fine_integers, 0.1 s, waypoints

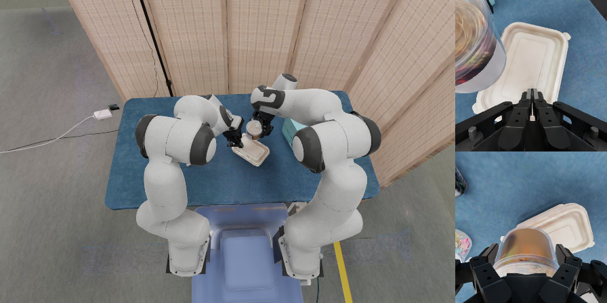R 508 -68 145, -15 32 -93, -92 -40 1, 76. L 451 17 91, -18 -47 -86, -93 36 0, 1. Camera -187 41 1179, 48 3 -88, 2 -100 -2
50757,-6753,14462,-24347,16031,4614,7636,45117,1707,9147,15146,-22082,4126,120

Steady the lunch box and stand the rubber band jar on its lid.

45185,-7578,13912,-21042,19467,3956,3639,45218,1830,8467,15243,-22135,4022,0
